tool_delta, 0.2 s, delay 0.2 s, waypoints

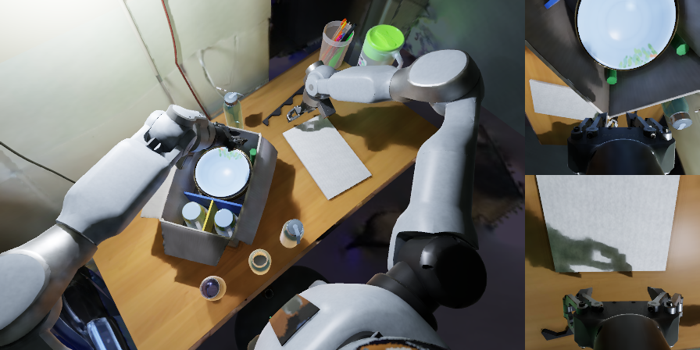R 147 925 646, -13 96 24, -87 0 -49, 92. L -64 721 430, 43 79 44, -72 0 69, 32. Camera 963, 0 92 39, 100 0 0

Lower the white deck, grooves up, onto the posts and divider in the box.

R509498519499500501499 L500500500500500500500
